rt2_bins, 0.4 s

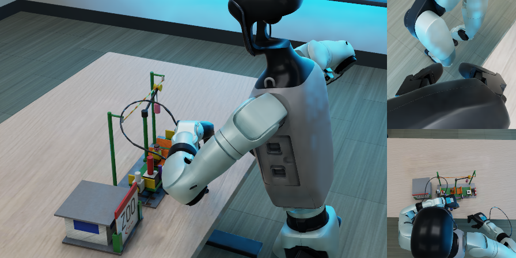R 81 -176 54, -39 45 -81, 77 63 -2, 24, tips -11 65 126, -10 97 124, -47 42 56. L 187 -32 88, -20 0 -98, 6 -100 -1, 31, tips 11 60 126, 12 98 130, 46 40 54. Camera -291 1056 861, 37 -79 -50, -91 -42 0

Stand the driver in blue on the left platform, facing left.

0 124 128 129 131 130 126 173 128 128 128 128 128 128 128 128 128 128 128 128 128 127 129 157 128 128 128 128 128 128 128 128 128
